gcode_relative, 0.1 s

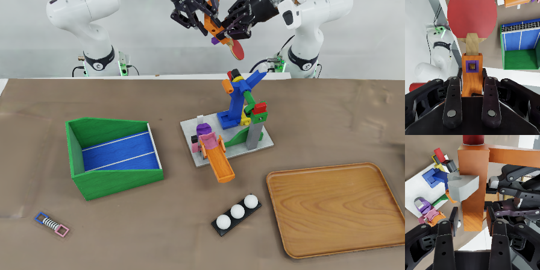R 305 8 370, 18 63 -76, 13 75 65, 42. L 296 37 351, -13 -73 -67, 99 -5 -14, 31. Camera 1030 -45 896, -58 3 -82, 2 100 2

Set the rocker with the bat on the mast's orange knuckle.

T1 G91 G1 X0.1 Y-0.1 Z-0.5 A-0.1 B0.0 C0.1 S1.7
T2 G91 G1 X0.0 Y0.0 Z0.0 A0.0 B0.0 C0.0 S0.1
